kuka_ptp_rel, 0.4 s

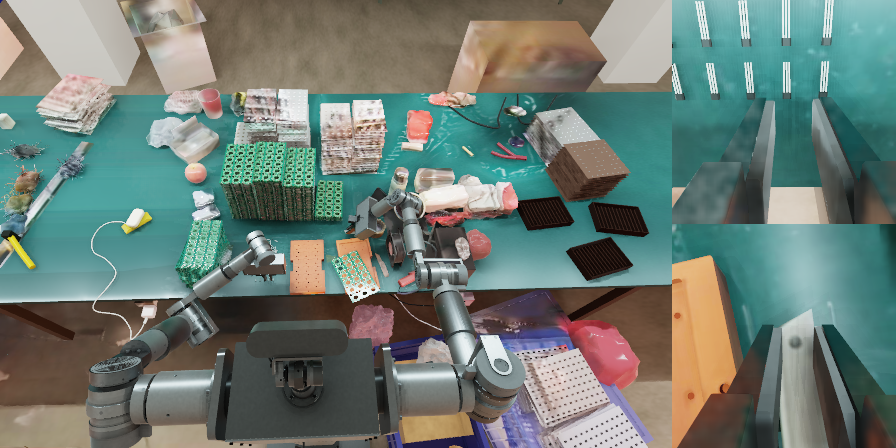R joints 162 -89 -89 -12 31 81 -89, 669 -150 47, 6 53 -85, 99 -12 0, 11. L joints -122 -92 146 -91 -27 110 -61, 467 174 35, 0 0 -100, 0 -100 0, 14. Camera -107 -41 1309, 54 -4 -84, -3 -100 2

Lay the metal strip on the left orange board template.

R: PTP_REL {A1 -0.64, A2 -0.69, A3 6.48, A4 -1.64, A5 -6.36, A6 1.17, A7 -0.19}
R: GRIP(9.0)
L: GRIP(13.3)
